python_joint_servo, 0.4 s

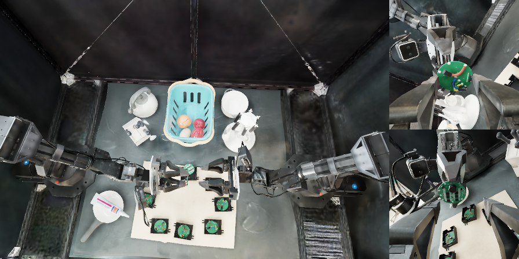R joints 11 -7 60 16 -52 24, -30 -49 216, 3 100 -3, 84 -4 -54, 54. L joints -7 1 53 -4 -52 63, -42 8 211, -8 -100 -2, -51 6 -86, 41. Camera -149 -20 959, 34 1 -94, 4 -100 1
right.servo_j([0.188, -0.126, 1.042, 0.281, -0.904, 0.411])
right.gripper.move(0.054)
left.servo_j([-0.127, 0.022, 0.924, -0.065, -0.910, 1.102])
left.gripper.move(0.041)

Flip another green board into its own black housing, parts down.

right.servo_j([-0.091, -0.301, 0.927, -0.331, -0.387, 0.812])
left.gripper.move(0.032)
